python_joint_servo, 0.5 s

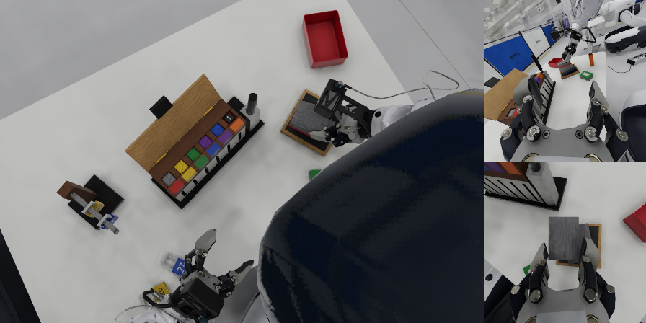R joints -23 -25 -3 -103 -15 11 3, 391 -213 98, 56 45 -70, 48 -86 -16, 57. L joints 51 -33 -20 -91 82 -4 52, 271 85 187, 27 -96 6, -91 -27 -32, 84. Camera 260 71 1023, 16 -10 -98, -54 -84 0
right.servo_j([-0.394, -0.435, -0.044, -1.800, -0.267, 0.197, 0.051])
right.gripper.move(0.057)
left.servo_j([0.893, -0.578, -0.344, -1.585, 1.427, -0.065, 0.912])
left.gripper.move(0.084)

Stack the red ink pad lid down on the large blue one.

right.servo_j([-0.398, -0.432, -0.080, -1.785, -0.390, 0.300, 0.045])
right.gripper.move(0.015)
left.servo_j([0.949, -0.574, -0.378, -1.625, 1.236, -0.269, 0.845])
